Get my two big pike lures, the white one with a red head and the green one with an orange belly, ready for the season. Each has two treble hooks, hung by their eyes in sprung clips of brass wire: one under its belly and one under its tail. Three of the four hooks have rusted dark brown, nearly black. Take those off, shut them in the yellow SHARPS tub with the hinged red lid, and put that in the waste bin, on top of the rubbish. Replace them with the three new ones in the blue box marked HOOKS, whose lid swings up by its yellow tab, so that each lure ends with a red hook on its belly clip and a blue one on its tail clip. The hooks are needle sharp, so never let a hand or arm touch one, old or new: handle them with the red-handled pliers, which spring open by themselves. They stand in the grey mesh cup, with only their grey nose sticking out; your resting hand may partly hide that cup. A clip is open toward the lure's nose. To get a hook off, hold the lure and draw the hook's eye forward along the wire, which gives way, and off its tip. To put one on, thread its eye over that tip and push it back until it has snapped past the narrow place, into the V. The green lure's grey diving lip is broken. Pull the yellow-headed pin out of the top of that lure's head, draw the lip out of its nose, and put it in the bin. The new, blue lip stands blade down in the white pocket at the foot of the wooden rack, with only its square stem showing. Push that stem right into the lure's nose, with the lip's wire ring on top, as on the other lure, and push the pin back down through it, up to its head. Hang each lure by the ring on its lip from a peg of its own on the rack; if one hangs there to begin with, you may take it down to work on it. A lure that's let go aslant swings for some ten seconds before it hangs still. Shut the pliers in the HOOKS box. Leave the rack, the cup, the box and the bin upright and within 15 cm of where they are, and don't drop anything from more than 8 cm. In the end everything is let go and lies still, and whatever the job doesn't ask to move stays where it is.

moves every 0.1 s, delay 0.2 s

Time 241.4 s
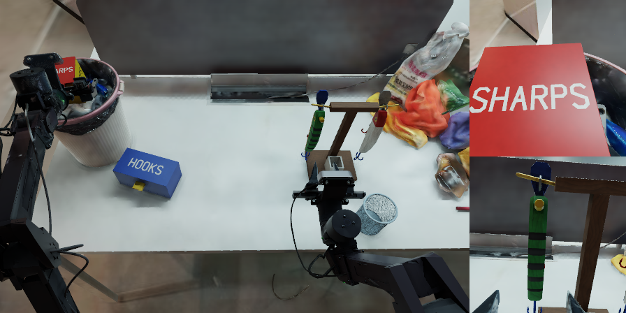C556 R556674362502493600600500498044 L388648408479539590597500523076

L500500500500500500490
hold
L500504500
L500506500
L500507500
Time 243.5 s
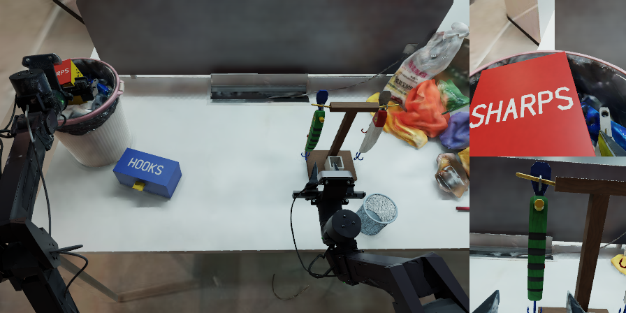C556 R556674362502493600600500498044 L387649407478538590597500524087

L507487476
L507485475
L507486476
L505489481
L504493484
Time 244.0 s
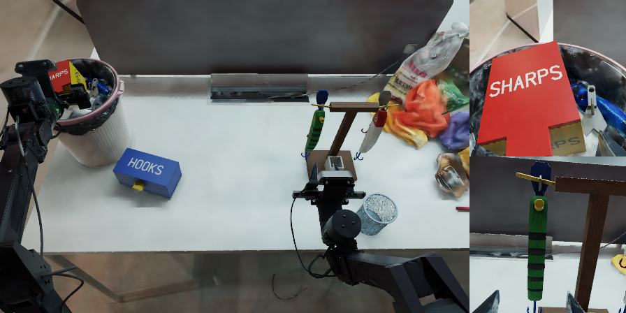C556 R556674362502493600600500498044 L390642395478537590597500524087

L504496487
L503496488
L503496491
L502497492
L502499493
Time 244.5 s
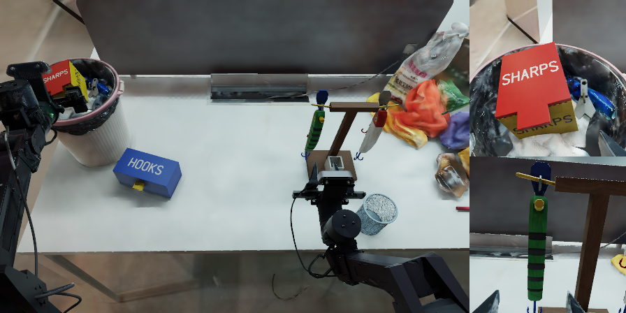C556 R556674362502493600600500498044 L391638389478537590597500524087

L501499494
L501498494
L501498494
L501500497
L500501499
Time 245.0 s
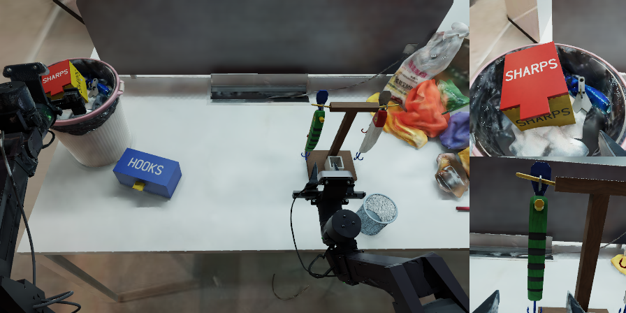C556 R556674362502493600600500498044 L392636386478537590597500523087

L499503500
L500503500
L500502501
hold
hold
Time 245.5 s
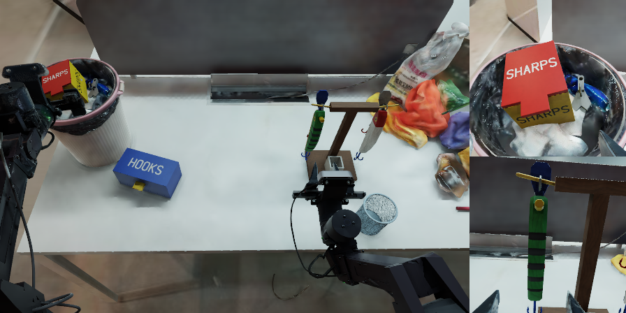C556 R556674362502493600600500498044 L392636385478537590597500523087

hold
hold
hold
hold
hold
